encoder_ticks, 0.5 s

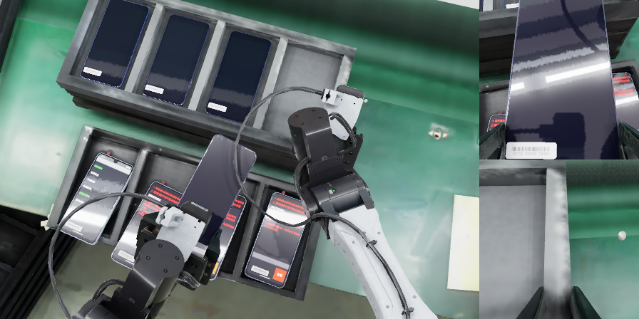R joints 14 86 61 -22 27 25, 409 -211 170, 70 -30 -65, -39 -92 1, 19. L joints -42 57 50 -33 -6 -6, 247 35 216, 65 -42 -63, -54 -84 1, 77. Camera 115 -22 1134, 24 -3 -97, -11 -99 0
2202,3025,2747,1793,2357,2337,19,1573,2700,2622,1676,1974,1975,77

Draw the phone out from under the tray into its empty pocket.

2197,3025,2736,1808,2348,2331,0,1545,2720,2636,1671,1928,1947,36
